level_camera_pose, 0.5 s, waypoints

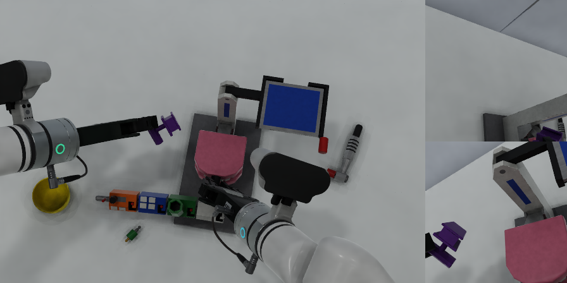R 5 933 255, -35 77 54, 85 50 -15, 15. L -96 873 333, 65 65 39, 74 -66 -14, 11. Camera 1029, 0 94 33, 100 0 0
R501733314465577554585550485015 L476718333565565539574434486011

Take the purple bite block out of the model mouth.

R501734313465576554585550486000 L474719327563566541571429505000
